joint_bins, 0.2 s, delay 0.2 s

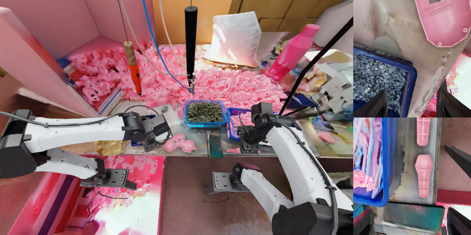R joints -9 53 40 -66 1 81, 158 -339 108, 19 -4 -98, -98 1 -19, 75. L joints -63 84 56 -53 -14 5, 161 84 99, 29 -2 -96, -89 -38 -26, 55. Camera -85 -48 663, 56 3 -82, 3 -100 -2

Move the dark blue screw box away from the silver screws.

127 128 130 126 128 128 255 127 124 126 125 124 132 120
